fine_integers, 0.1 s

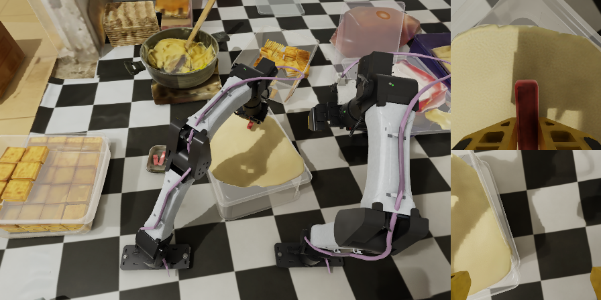R 276 -270 307, 46 0 -89, 1 -100 1, 94. L 410 -76 171, 28 -16 -95, -46 -89 2, 14. Camera -171 39 842, 56 -2 -83, -2 -100 2
27569,-27039,30664,30488,224,7377,9435,40994,-7640,17055,29284,-7065,4775,1445

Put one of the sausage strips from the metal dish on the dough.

27568,-27036,30678,30486,226,7383,9440,41460,-8453,14848,29355,-7136,4752,1164
